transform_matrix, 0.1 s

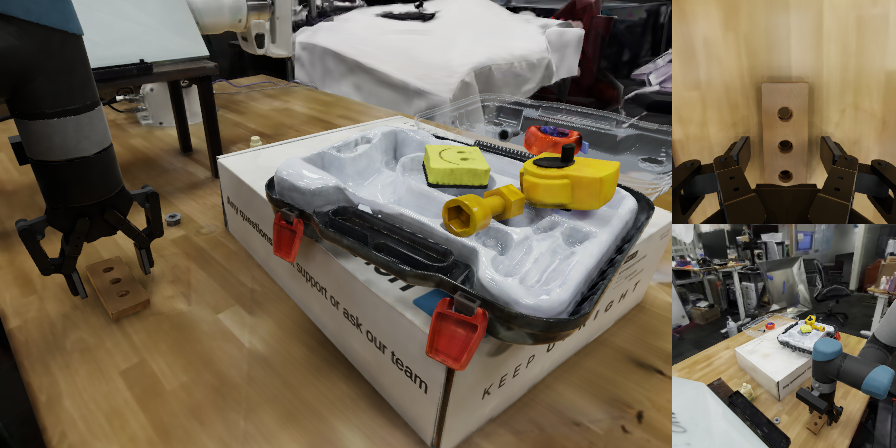R 357 79 22, 0 0 -100, 98 -20 0, 62. Camera 208 -388 331, 66 56 -51, 64 -77 -1
matrix: 0.196 0.981 0.000 0.357 0.981 -0.196 -0.003 0.079 -0.003 0.001 -1.000 0.022; gripper: 0.062

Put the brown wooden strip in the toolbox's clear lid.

matrix: 0.195 0.981 -0.006 0.357 0.981 -0.195 -0.002 0.081 -0.003 -0.006 -1.000 0.024; gripper: 0.020
